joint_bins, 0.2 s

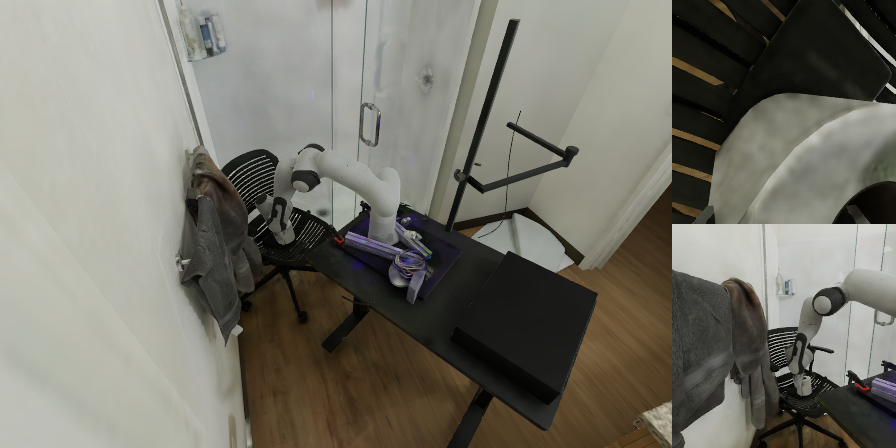R joints -29 64 -17 -99 -3 153 23, 375 -441 -122, -30 -12 -94, -19 -96 19, 35. Camera 559 937 1148, -26 -70 -67, -94 35 0

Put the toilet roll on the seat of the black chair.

127 130 128 131 127 126 128 0
